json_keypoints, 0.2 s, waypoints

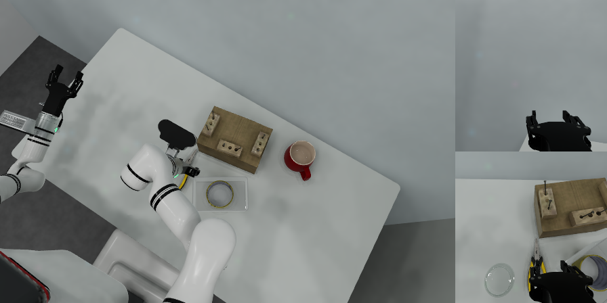R 394 -16 92, 29 0 -96, -1 -100 0, 49. L 453 421 176, 98 16 14, 16 -99 5, 62. Camera 258 -222 986, 25 13 -96, 49 -87 1
{"right": {"points": [359.0, -15.9, 207.0, 394.0, 18.3, 92.1, 393.7, -51.1, 92.3]}, "left": {"points": [336.1, 401.4, 159.7, 459.8, 380.6, 178.1, 446.9, 461.4, 174.1]}}

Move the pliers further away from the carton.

{"right": {"points": [359.1, -6.2, 206.5, 394.8, 28.7, 91.9, 394.4, -41.3, 91.8]}}
